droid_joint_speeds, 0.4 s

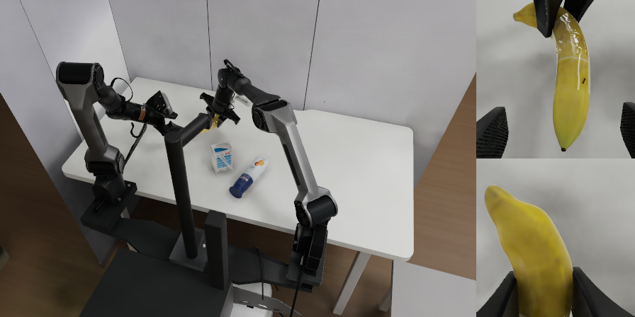R joints 44 141 -126 6 64 61, 373 97 94, 7 27 -96, -31 -91 -28, 31. L joints 14 85 -21 85 -46 -33, 281 206 137, 53 -62 -58, -77 -64 -2, 73. Camera -629 -276 1030, 66 19 -73, 28 -96 0

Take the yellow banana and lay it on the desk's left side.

[0.00, 0.00, -0.02, 0.00, 0.01, 0.00, 0.76, 0.01, 0.19, -0.17, 0.19, -0.11, -0.03, 0.28]
